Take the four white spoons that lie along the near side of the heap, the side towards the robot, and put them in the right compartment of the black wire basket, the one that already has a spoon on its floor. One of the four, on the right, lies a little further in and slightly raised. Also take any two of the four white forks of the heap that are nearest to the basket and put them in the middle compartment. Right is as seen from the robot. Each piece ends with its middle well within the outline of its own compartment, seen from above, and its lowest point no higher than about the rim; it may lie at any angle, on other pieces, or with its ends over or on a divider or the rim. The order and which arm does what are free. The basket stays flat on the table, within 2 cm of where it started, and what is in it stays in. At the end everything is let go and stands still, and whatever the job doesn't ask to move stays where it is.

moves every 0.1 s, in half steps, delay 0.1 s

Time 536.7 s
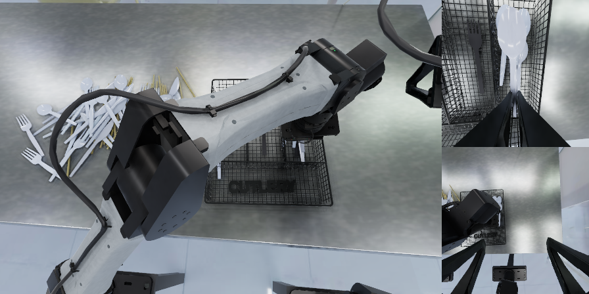C564 R565562297503587549600501493098 L538625315510597521599490498009

L503552490494502503500
L505548490
L505548490
L503550488
L503544488494502503500
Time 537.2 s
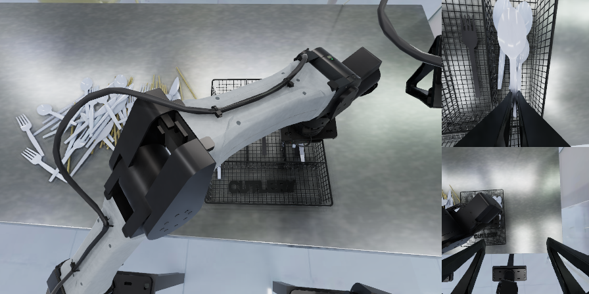C564 R565562297503587549600501493098 L539628316510597521599490498009

L503542488
L503538488
L501536488494502501514
L501536486494502503514
L501534486494502503510
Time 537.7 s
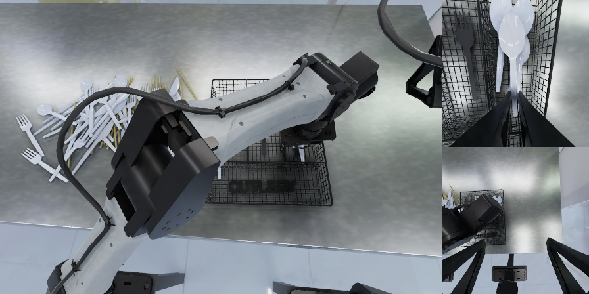C564 R565562297503587549600501493098 L539631316510597521599490498017

L501528488
L501528488
L501528486494502503500
L499526488
L499520490
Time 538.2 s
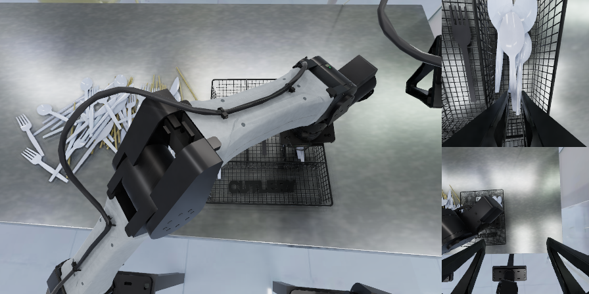C564 R565562297503587549600501493098 L539632315510597520600490497022

L500510496
hold
hold
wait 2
L500452500
L500408500
